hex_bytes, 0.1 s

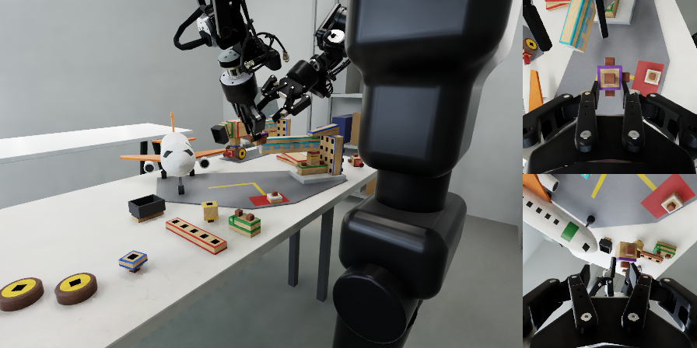R 16 70 772, -68 64 -34, 68 40 -62, 57. L -21 115 723, 19 82 53, 51 39 -77, 31. Camera 296, 0 29 96, 100 0 0

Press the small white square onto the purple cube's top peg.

80080080080080080053E81A7D07D58387E37AEFFF
